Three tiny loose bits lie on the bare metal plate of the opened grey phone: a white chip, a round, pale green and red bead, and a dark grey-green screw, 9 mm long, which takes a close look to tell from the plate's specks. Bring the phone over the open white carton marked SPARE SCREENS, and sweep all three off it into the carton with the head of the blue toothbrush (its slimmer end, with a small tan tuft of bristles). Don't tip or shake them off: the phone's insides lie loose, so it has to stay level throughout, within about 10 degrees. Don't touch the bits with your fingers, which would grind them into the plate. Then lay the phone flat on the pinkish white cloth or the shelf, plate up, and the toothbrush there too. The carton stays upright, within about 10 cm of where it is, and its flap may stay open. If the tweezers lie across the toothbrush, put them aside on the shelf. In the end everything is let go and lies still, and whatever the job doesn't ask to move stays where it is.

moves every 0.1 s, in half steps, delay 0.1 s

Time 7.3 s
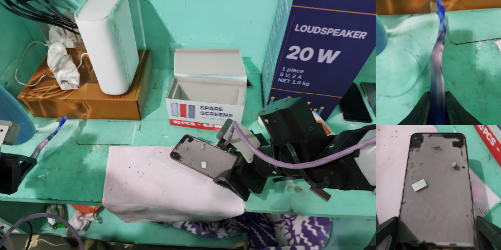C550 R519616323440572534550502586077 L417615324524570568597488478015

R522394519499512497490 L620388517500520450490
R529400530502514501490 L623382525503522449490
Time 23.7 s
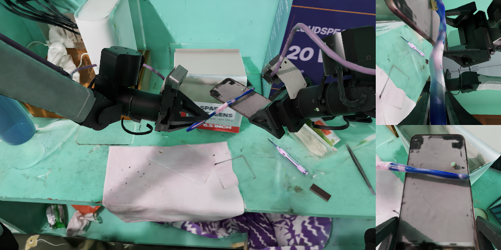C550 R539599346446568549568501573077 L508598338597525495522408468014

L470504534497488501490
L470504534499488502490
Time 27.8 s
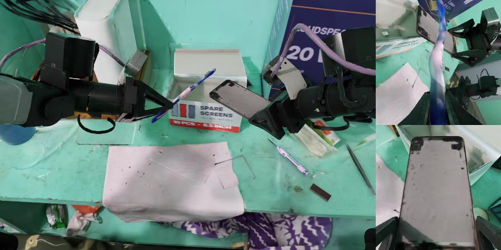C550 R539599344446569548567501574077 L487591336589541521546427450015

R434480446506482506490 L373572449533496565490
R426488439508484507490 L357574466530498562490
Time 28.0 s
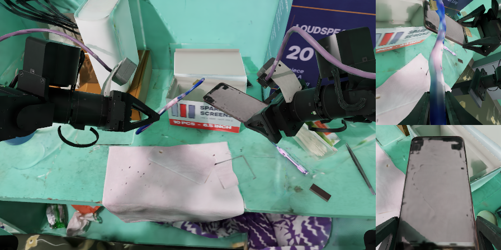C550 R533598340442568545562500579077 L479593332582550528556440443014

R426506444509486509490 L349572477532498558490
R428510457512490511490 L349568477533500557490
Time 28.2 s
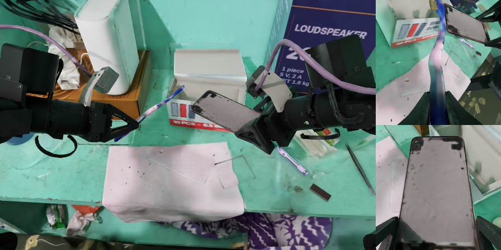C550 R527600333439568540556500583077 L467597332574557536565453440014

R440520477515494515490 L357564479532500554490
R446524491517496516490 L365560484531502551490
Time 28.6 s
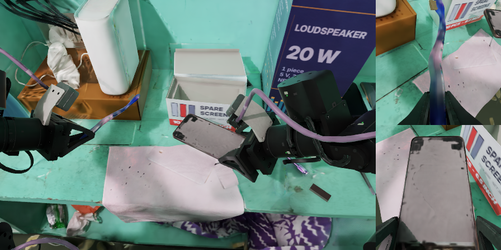C550 R520610326436567537550500587077 L443605332556565552578481440015

R470548513515500515490 L426570499520504534490
R470544513513500514490 L440576506521502529490
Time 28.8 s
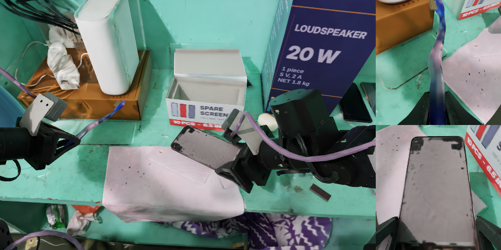C550 R519618324436568536549500587077 L436611331550567555579491440015

R472530514513500514490 L456578506515502522490
R475520512511500513490 L465574506511500517490
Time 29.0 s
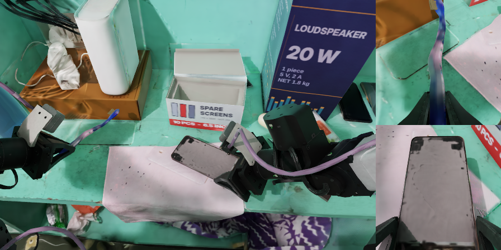C550 R519625323436569535549501587077 L433619330547568556579495440015

R479508514511502513490 L473552508509500514490
R481502515510502510490 L480538507506500510490
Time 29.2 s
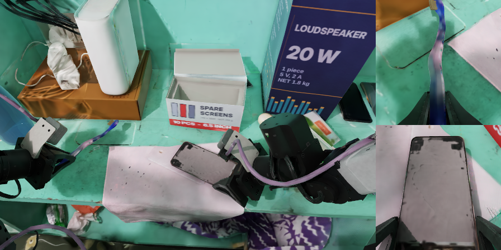C550 R519628323436568535549501587077 L431625330546569556579497439015

R484500512507502508490 L486526509504498509490
R489502508505502507490 L492524502
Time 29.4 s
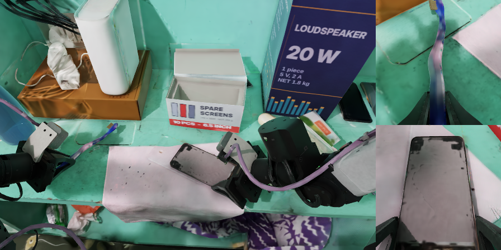C550 R518629323435567536549500587077 L430627330545569557579499439015

R493502505504502505490 L496524495496498503490
R495500504 L500524491493498501490
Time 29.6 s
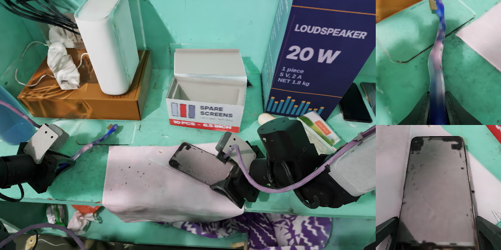C550 R517629323435566537549500587077 L430628331544569558579500439015

R496498503 L500520491493498501490
R496498503 L499514493493498501490
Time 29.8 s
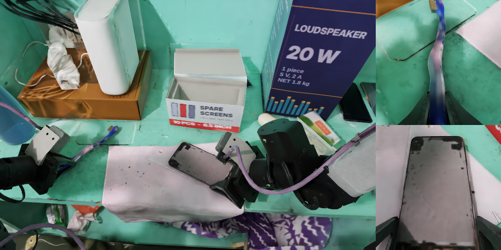C550 R517629323435566537549500587077 L430630330544570557579500439015

R496498503 L499508493
R496498503 L499508493
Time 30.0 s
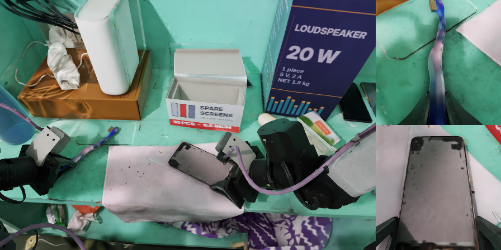C550 R517629323435566537549499587077 L430630330544570557579500439015

R496498503 L501506494
R496498503 L499506493
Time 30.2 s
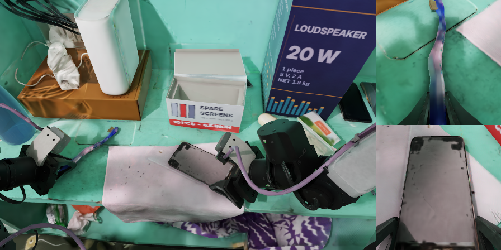C550 R517629324435566537549499587077 L430630330544570557579500439015

L501506494
L501506494
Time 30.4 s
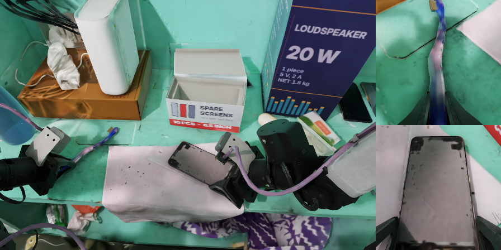C550 R517629324435566538549499587077 L429630330543570557580500440015

L502504496
hold
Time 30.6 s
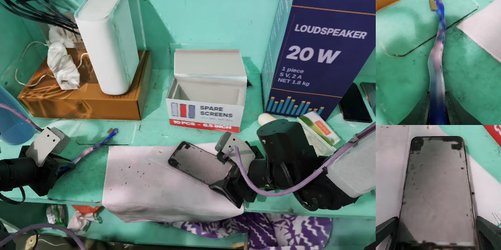C550 R517629324435566538550499587077 L429630330543571556580500440015

hold
hold
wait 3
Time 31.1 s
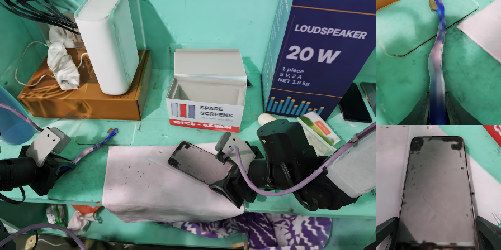C550 R517629324435566538550499587077 L429630330543571556580499440015

L500502496
hold
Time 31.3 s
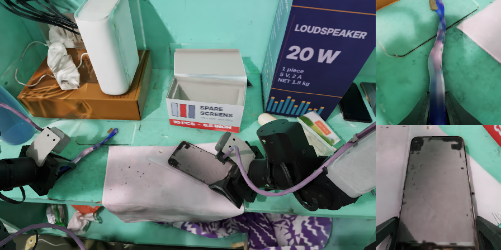C550 R517629324435566538550499587077 L429630330543571556580499440015

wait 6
L501498498
L501496498
R500498500500500500514 L501498498500500500521
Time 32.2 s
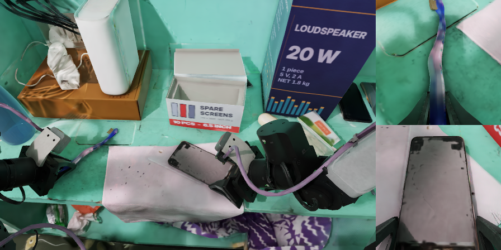C550 R517629324435566538550499587077 L430630329543571555580498440015

R500498500500500500513 L499498502502500501521
R500498500500500500512 L498498504502500501517
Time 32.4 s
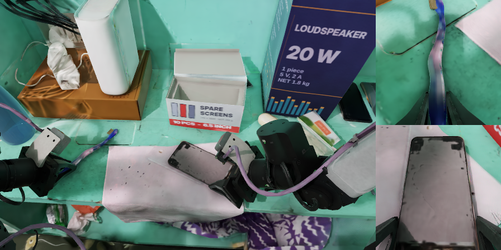C550 R517629324434565538550499587088 L430631329543572554580497440034

L498494508
R504504497 L498494508
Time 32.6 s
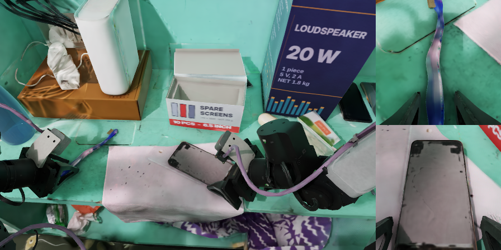C550 R517629324434565538550499587089 L430631329543572554580497440034

R504504497 L498494508
R504496497 L498488508
R502490496 L498482508
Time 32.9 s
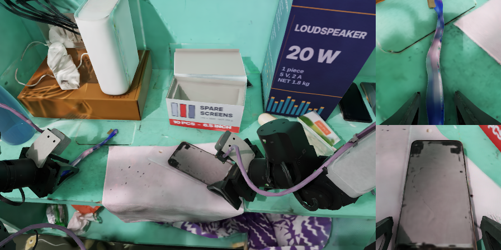C550 R517629324434565538550499587089 L430631329543572554580497440034

R505484496495500497500 L500474504
R506484494493500496500 L502470501501502498500
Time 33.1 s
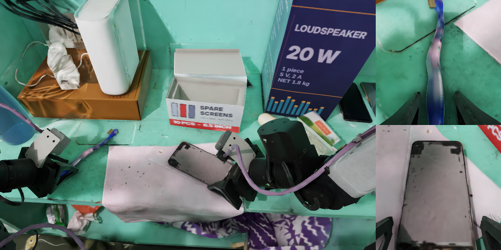C550 R517627324434565538550499587089 L429630328542572555580498441034

R512478486489498492500 L506458494496502495500
R519474478486498488500 L508448486492504493500
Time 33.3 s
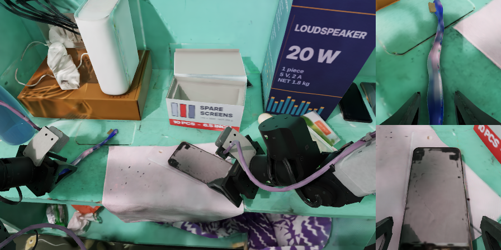C550 R517625324434565538549499587089 L429627328542572554580498441034

R528456477485498490500 L500430487494506494500
R535446478485498490500 L493420487494506494500
